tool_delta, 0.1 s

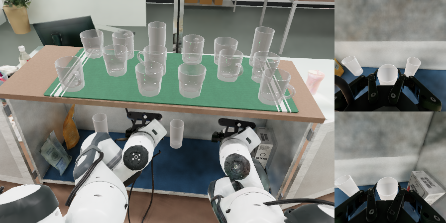R 262 712 783, 18 45 88, 98 -1 -20, 61. L -65 717 811, 4 49 87, 100 1 -5, 61. Camera 903, 1 61 79, 100 -2 0

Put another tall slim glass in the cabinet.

R512496526501500500460 L520504525499505500460
